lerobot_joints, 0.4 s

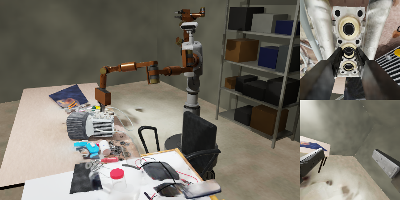R joints 130 18 5 -118 108 126 31, 190 -529 689, 100 3 3, 2 -89 46, 84. L joints -1 23 5 -65 -99 76 129, 694 735 99, 7 7 -99, -65 76 0, 20. Base. Head 56 32. Camera 236 2393 798, 7 -94 -34, -100 -8 0
{"right_j1.pos": 130.1, "right_j2.pos": 17.9, "right_j3.pos": 5.3, "right_j4.pos": -117.6, "right_j5.pos": 108.4, "right_j6.pos": 125.7, "right_j7.pos": 31.5, "right_grip.pos": 100, "left_j1.pos": -1.2, "left_j2.pos": 22.8, "left_j3.pos": 4.6, "left_j4.pos": -64.8, "left_j5.pos": -98.7, "left_j6.pos": 75.7, "left_j7.pos": 129.4, "left_grip.pos": 23, "forward.pos": 0.0, "left.pos": 0.0, "turn_left.pos": 0.0, "pan.pos": 56.5, "tilt.pos": 32.2}

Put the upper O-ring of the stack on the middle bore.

{"right_j1.pos": 130.1, "right_j2.pos": 17.9, "right_j3.pos": 5.3, "right_j4.pos": -117.6, "right_j5.pos": 108.4, "right_j6.pos": 125.7, "right_j7.pos": 31.5, "right_grip.pos": 100, "left_j1.pos": -1.2, "left_j2.pos": 22.8, "left_j3.pos": 4.6, "left_j4.pos": -64.8, "left_j5.pos": -98.7, "left_j6.pos": 75.7, "left_j7.pos": 129.8, "left_grip.pos": 41, "forward.pos": 0.0, "left.pos": 0.0, "turn_left.pos": 0.0, "pan.pos": 56.4, "tilt.pos": 32.3}
